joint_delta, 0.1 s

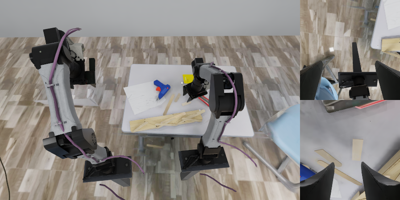R joints -4 106 69 -48 0 69, 334 -216 43, 9 0 -100, -95 -30 -8, 44. L joints 11 85 109 -87 5 11, 274 275 317, 45 0 -89, -1 -100 -1, 87. Camera -165 26 863, 52 -3 -85, -9 -100 -3

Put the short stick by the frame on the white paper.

R492524487501502491501
